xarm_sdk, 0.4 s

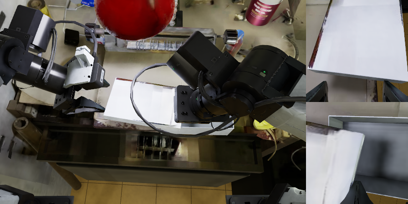R 201 -79 208, 22 21 -95, 4 -98 -20, 0. L 239 109 204, -4 -75 -66, -100 5 1, 60. Camera 3 1 705, 40 -1 -91, -1 -100 1
right.set_servo_cartesian([200.6, -79.4, 207.9, -168.0, -12.8, -0.3])
right.set_gripper_position(0)
left.set_servo_cartesian([238.6, 108.7, 204.3, 178.8, -48.4, -91.7])
left.set_gripper_position(518)

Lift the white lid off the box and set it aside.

right.set_servo_cartesian([217.1, -24.8, 216.6, -164.1, -22.7, -2.7])
left.set_servo_cartesian([227.3, 145.4, 214.5, 178.0, -50.8, -93.1])
left.set_gripper_position(516)
